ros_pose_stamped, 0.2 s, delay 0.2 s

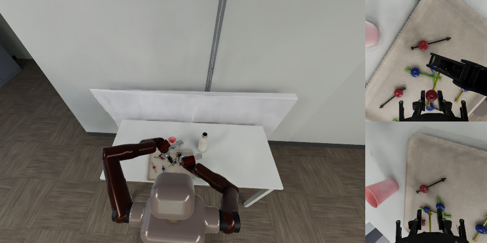R 447 24 72, 46 27 -85, -81 -26 -52, 29. L 426 91 74, 8 -11 -99, -75 -66 1, 24. Camera -118 -35 1232, 63 4 -77, 7 -100 1
right_pose: {position: {x: 0.4475, y: 0.0237, z: 0.0721}, orientation: {x: -0.786, y: 0.553, z: -0.113, w: 0.253}}
right_gripper: {position: 0.0289}
left_pose: {position: {x: 0.4260, y: 0.0906, z: 0.0735}, orientation: {x: 0.908, y: -0.413, z: 0.061, w: 0.034}}
left_gripper: {position: 0.0236}

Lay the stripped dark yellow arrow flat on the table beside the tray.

right_pose: {position: {x: 0.4495, y: 0.0202, z: 0.0702}, orientation: {x: -0.785, y: 0.554, z: -0.118, w: 0.251}}
right_gripper: {position: 0.0279}
left_pose: {position: {x: 0.4263, y: 0.0906, z: 0.0737}, orientation: {x: 0.908, y: -0.412, z: 0.062, w: 0.034}}
left_gripper: {position: 0.0094}
